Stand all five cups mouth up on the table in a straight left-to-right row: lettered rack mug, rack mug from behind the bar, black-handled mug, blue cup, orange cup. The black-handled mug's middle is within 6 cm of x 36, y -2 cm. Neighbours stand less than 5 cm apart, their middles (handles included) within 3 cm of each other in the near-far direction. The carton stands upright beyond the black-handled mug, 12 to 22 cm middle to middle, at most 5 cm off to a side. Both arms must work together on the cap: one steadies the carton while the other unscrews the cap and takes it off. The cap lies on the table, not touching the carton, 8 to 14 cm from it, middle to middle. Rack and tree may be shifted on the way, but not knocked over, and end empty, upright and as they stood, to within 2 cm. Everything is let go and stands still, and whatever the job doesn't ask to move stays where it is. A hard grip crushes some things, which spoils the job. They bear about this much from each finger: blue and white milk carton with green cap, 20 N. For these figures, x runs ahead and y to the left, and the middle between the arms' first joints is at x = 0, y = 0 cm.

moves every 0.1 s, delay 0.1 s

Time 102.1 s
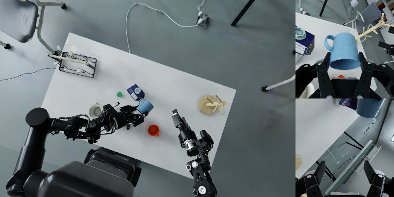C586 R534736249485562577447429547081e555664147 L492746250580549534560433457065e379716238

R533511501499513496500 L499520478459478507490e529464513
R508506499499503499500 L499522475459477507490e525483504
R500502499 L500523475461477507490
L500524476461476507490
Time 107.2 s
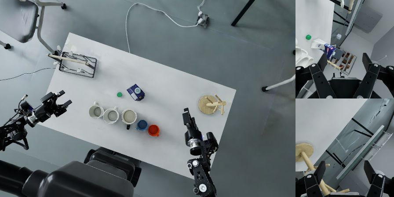C586 R545739250500563578452432555081e555665147 L398741269575527560491414550080e324672208

hold
hold
hold
hold
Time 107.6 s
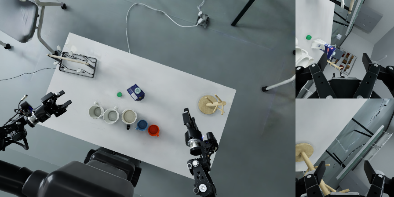C586 R545739250500563578452432555081e555665147 L398741269575527560491414550080e324672208

hold
hold
hold
hold
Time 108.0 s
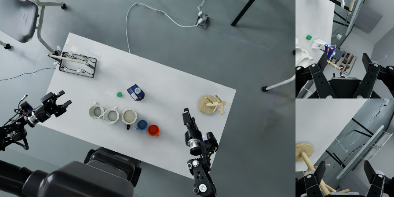C586 R545739250500563578452432555081e555665147 L398741269575527560491414550080e324672208

hold
hold
hold
hold
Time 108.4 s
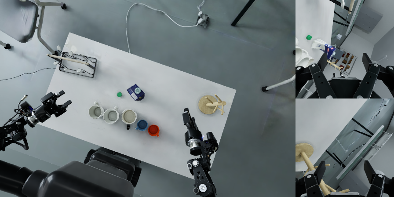C586 R545739250500563578452432555081e555665147 L398741269575527560491414550080e324672208

done
